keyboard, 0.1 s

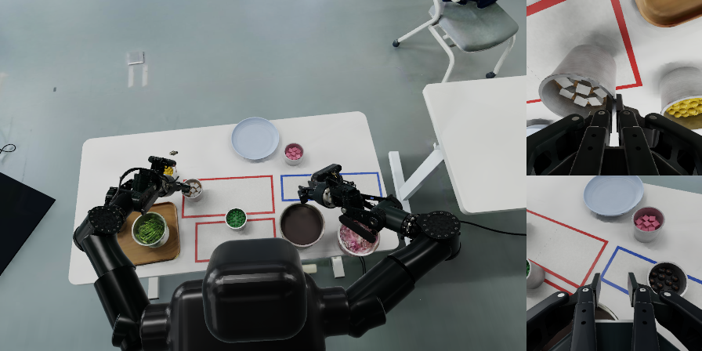R 125 1135 460, -39 77 51, 87 11 49, 35. L -319 1222 500, 22 90 37, -95 12 28, 6. Camera 1313, -2 91 40, 100 2 0

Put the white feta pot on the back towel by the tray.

L> a1 f3 s1 x6
